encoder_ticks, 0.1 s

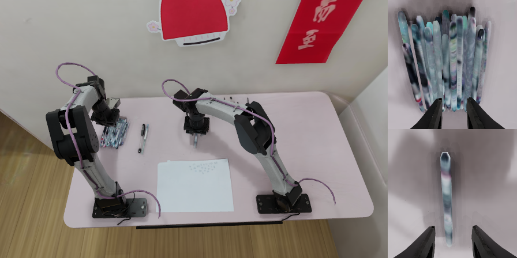R joints 46 134 109 -67 0 54, 308 8 42, -3 -3 -100, -14 -99 3, 33. L joints 11 108 78 -58 0 20, 343 378 79, 2 0 -100, -15 -99 -1, 21. Camera -160 25 934, 48 0 -88, -2 -100 -1
2572,3572,3294,1280,2049,2662,33,2176,3282,2935,1383,2047,2274,21

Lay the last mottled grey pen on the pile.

2547,3487,3253,1244,2049,2637,54,2094,3260,2942,1329,2049,2181,30
